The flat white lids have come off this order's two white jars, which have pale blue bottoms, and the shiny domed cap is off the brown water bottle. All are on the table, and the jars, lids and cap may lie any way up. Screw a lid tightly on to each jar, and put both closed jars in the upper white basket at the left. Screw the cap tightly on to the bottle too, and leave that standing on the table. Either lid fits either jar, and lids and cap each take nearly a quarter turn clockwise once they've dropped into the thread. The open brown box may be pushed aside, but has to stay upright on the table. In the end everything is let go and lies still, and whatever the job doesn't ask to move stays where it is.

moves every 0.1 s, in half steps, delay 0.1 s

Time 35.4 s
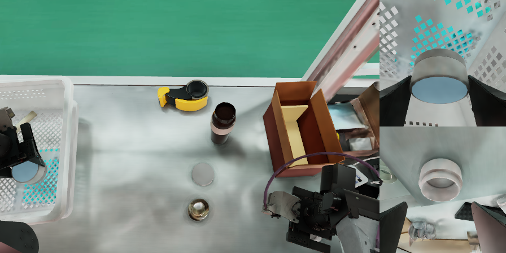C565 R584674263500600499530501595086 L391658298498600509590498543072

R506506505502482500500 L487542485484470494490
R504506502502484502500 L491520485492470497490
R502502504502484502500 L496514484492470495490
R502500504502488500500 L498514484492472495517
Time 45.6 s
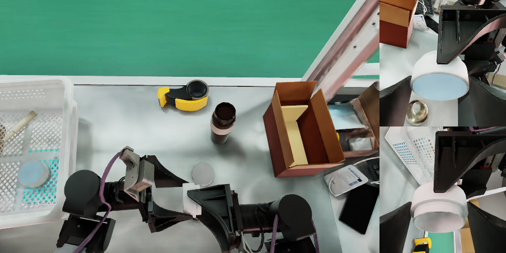C565 R499631271400500494498404527072 L501630274600500509508471405072

R506500499500500500514 L494500495
R512502499 L486500497
R522502500 L474500496
R530504501 L462500496
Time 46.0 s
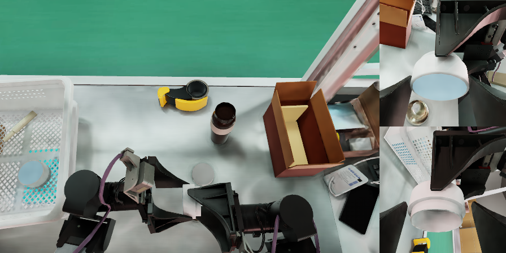C565 R500630271400500494498403526086 L500630274600500507507473404072

R527510507486500499500 L459496488488500499490
R521518514474502498500 L462492478476502498490
R506536539441512490500 L472486459442504496490
R496554562411522485500 L481484446412504494490
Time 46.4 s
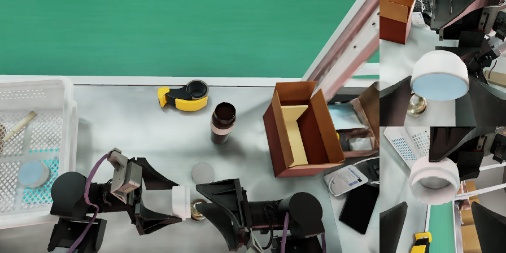C565 R504631273400501496498406533086 L495630272600500507507467406072

R490560579400534478500 L489482447406502493490
R490568587394544474500 L492482455406502495490
R488572583395550466500 L493486473432500498490
R492578580395556460500 L493490489462498498490
